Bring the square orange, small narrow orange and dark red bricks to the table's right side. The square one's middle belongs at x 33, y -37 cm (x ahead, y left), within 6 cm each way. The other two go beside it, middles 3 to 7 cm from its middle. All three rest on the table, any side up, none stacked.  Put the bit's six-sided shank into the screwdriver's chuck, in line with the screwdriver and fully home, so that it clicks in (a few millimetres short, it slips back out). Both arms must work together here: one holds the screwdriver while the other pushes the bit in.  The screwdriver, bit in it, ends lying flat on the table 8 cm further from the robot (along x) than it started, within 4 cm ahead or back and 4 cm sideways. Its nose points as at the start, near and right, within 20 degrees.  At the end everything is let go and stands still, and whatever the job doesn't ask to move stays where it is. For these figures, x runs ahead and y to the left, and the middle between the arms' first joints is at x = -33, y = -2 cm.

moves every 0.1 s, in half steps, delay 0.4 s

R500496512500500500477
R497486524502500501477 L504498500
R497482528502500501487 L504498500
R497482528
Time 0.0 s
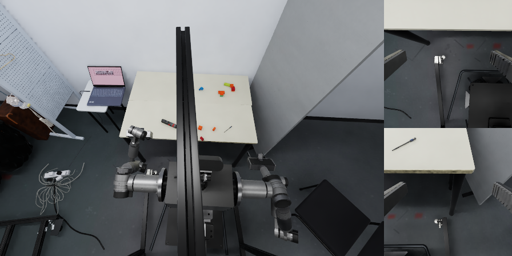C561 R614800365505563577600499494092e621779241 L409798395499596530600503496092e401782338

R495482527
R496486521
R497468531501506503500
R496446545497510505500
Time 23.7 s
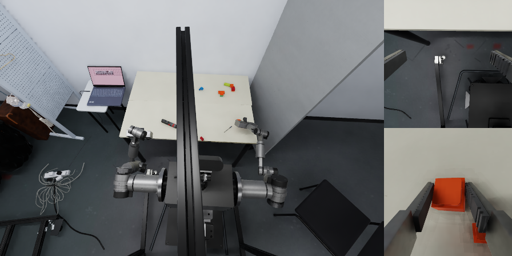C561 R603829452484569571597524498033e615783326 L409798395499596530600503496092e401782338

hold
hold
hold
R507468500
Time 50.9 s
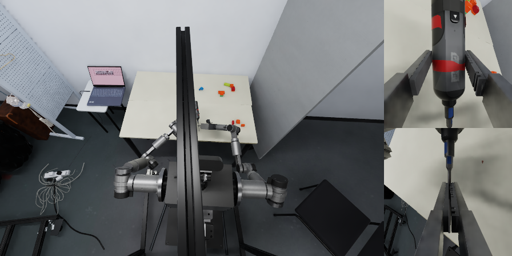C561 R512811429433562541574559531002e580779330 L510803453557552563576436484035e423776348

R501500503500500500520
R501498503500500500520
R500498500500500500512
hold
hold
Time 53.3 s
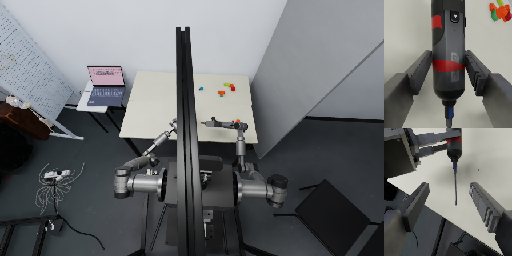C561 R521795426434561543575559531044e583779330 L497814457540568562579441514035e426773352

L406508489481452512490e516472519
L428504487487462510490e512476515
L459498491494478506490e507488507
L486498496499492502490e502498501
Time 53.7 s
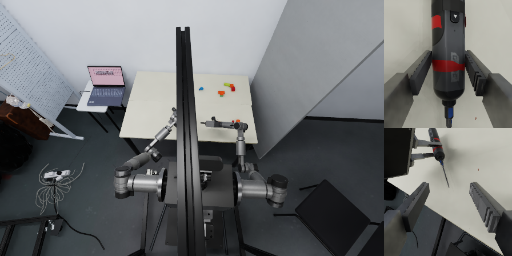C561 R521795426434561543575559531044e583779330 L468824458503586552565459564035e430765357

hold
hold
hold
hold
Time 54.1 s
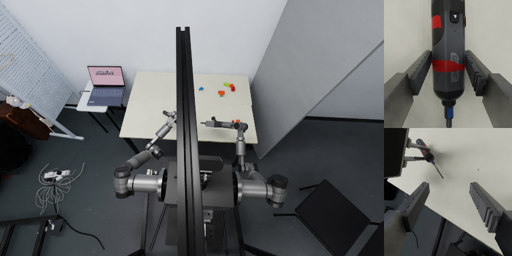C561 R521795426434561543575559531044e583779330 L458824456490588546554466577035e432762360

L498512499
L498524499
L500528500
L500522500
L500516500
L500516500
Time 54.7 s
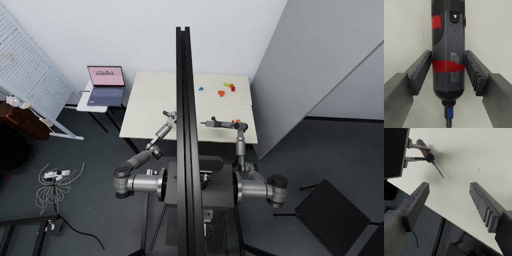C561 R521795426434561543575559531044e583779330 L458825456490588546553466578035e432762359

L500508500500500500514
L500502500500500500512
L500500500500500500509
hold
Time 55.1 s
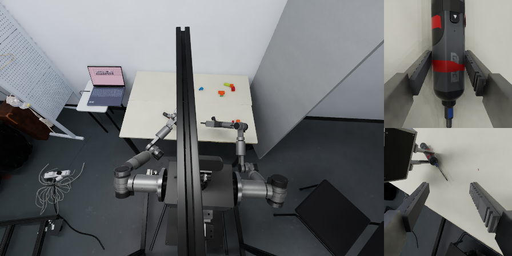C561 R521795426434561543575559531044e583779330 L457830456489588546553466578035e432763359

hold
hold
L503480488500500500504
L505456477
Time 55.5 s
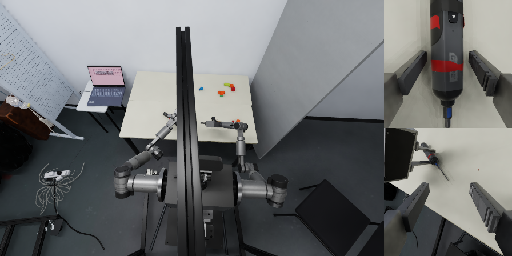C561 R521795426434561543575559531044e583779330 L458830457490588546553465577047e432763359

L507436466500500500512
L508420456500500500510
L504454474
L501492494
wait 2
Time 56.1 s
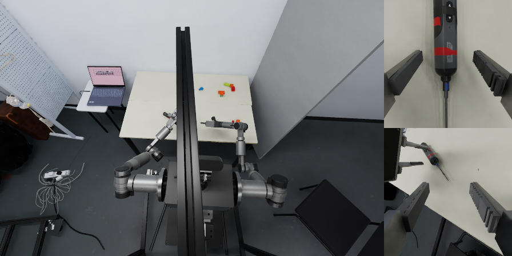C561 R521795426434561543575559531044e583779330 L460818451490588547553465577058e432765357

hold
hold
hold
hold
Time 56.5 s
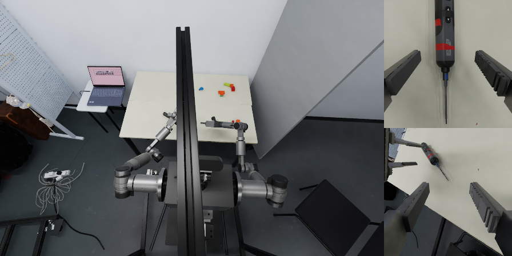C561 R521795426434561543575559531044e583779330 L460814449490588547553465577060e432766356

hold
hold
hold
hold
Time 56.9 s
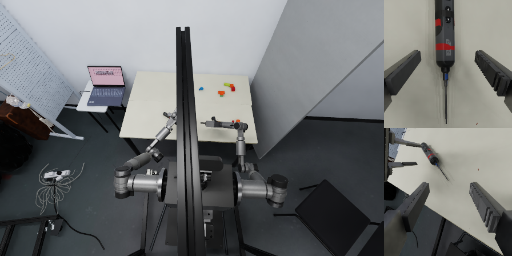C561 R521795426434561543575559531044e583779330 L460814449490588547553465577060e432766356

hold
hold
hold
hold
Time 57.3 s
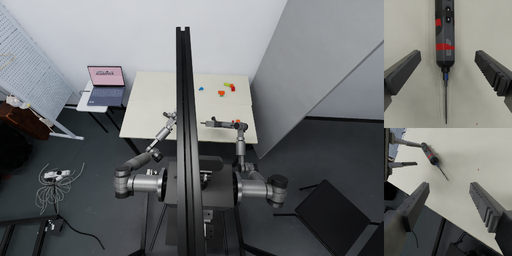C561 R521795426434561543575559531044e583779330 L460814449490588547553465577060e432766356

done
